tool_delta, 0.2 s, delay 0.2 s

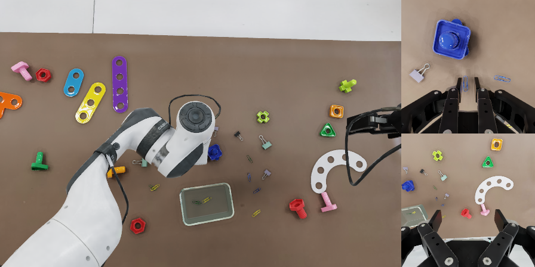R 372 537 86, -1 100 -2, 100 1 -8, 88. L 6 863 105, 0 100 -3, -73 -2 -69, 23. Camera 883, 3 99 15, 100 -3 0

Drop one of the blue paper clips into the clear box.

L495495505502498500499
